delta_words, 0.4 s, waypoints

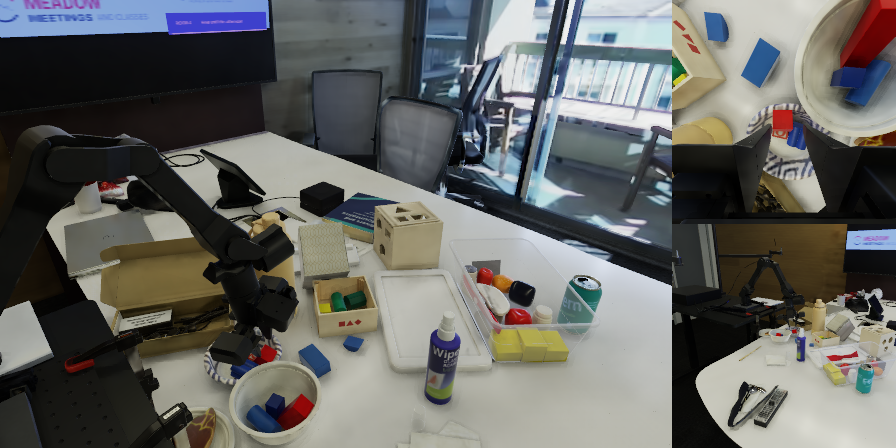R -143 552 582, 14 98 11, -34 15 -93, 37. Camera 638, 0 46 89, 100 1 0

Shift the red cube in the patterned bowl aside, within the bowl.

R left 4 down 10 away 10 tipaway 1 cw 1 tipright 1 open 1
